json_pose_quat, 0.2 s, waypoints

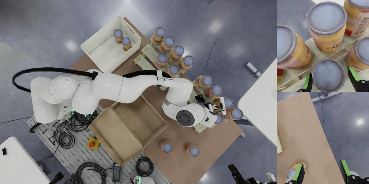R 459 -556 251, 28 -9 -96, -30 -96 0, 76. L 631 -244 188, 56 -31 -77, -48 -88 0, 77. Camera 323 12 1033, 10 9 -99, 72 -70 1
{"right": {"position": [0.459, -0.556, 0.251], "rotation": [0.023, 0.978, -0.148, 0.148], "gripper": 0.076}, "left": {"position": [0.631, -0.244, 0.188], "rotation": [0.083, 0.910, -0.234, 0.331], "gripper": 0.077}}

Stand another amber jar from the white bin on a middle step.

{"right": {"rotation": [0.023, 0.978, -0.148, 0.147]}, "left": {"position": [0.629, -0.243, 0.194], "gripper": 0.075}}
